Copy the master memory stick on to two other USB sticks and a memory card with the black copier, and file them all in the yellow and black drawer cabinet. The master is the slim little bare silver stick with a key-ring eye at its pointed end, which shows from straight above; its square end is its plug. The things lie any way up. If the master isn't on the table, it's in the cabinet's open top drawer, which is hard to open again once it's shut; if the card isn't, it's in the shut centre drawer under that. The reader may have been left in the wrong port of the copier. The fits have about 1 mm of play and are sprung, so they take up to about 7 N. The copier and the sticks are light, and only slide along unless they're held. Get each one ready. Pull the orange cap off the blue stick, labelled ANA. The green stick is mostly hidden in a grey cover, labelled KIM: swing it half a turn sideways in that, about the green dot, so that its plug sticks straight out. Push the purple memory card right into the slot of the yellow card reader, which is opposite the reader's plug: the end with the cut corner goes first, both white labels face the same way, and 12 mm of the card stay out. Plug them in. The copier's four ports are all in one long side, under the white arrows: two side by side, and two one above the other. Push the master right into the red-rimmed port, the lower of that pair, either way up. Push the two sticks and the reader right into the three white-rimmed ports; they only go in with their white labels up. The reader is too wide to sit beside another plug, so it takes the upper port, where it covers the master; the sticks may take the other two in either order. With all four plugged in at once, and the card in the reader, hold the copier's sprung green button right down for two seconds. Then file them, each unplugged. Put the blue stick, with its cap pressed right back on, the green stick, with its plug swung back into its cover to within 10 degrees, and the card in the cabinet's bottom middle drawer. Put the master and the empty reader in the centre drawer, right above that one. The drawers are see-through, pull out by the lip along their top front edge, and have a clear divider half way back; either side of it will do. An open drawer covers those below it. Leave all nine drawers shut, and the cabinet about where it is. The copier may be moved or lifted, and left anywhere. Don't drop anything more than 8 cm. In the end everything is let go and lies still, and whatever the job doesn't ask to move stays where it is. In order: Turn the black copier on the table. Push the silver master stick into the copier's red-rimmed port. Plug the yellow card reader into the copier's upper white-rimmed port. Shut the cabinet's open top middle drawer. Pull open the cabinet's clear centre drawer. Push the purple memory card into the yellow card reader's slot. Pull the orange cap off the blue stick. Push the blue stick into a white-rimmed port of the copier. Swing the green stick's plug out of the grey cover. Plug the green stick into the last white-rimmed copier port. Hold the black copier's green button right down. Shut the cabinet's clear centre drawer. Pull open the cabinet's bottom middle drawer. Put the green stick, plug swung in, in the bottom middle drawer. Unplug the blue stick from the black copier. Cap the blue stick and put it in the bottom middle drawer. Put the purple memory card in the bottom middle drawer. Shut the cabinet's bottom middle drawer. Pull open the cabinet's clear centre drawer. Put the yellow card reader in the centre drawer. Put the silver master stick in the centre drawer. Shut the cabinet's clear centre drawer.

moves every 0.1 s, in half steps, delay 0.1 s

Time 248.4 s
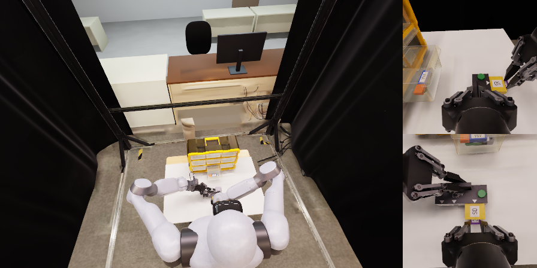C551 R521844350495597525600504506023e600726354 L517838370576565504507498400013e411724326

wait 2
R500504500
R499506497
R500506494
R500504489
R502502486
R501502481
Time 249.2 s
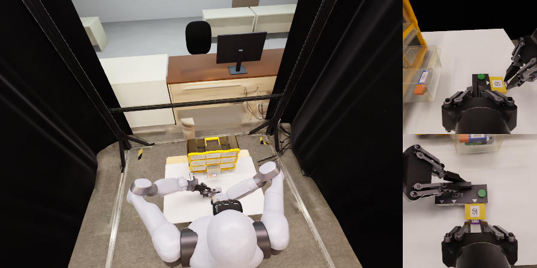C551 R521844349495597525600504505023e600726354 L517838371576564504507498400013e411724326

R501502483
R500502489
R501502492
R501502492
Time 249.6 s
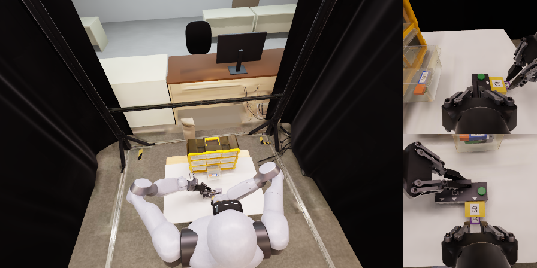C551 R521844348495597525600504505023e600727354 L517838371576564504507498400013e411724326

R501502492
R501502492
R500502496
hold
hold
